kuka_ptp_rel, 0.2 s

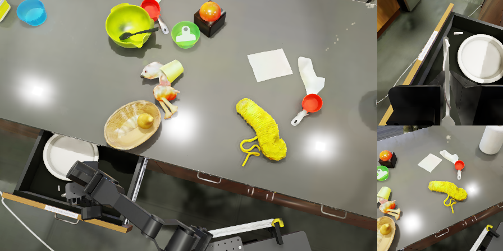R joints 46 101 76 -33 -23 -33, 250 362 62, 4 62 -78, 100 -7 1, 6. Camera 144 11 1011, 27 -6 -96, -22 -98 0

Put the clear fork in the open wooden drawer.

PTP_REL {A1 -0.71, A2 5.09, A3 -7.78, A4 12.70, A5 -0.18, A6 -0.24}
GRIP(0.0)
